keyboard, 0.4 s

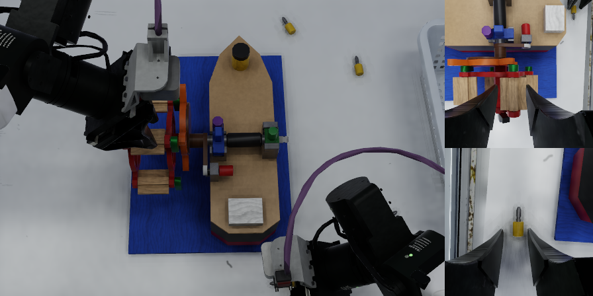R 111 841 122, -71 70 -9, -10 2 99, 30. L -84 664 291, 76 65 -2, 1 -4 -100, 33. Camera 860, 1 93 37, 100 -1 0

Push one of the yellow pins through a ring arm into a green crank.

R> x1 L> f8
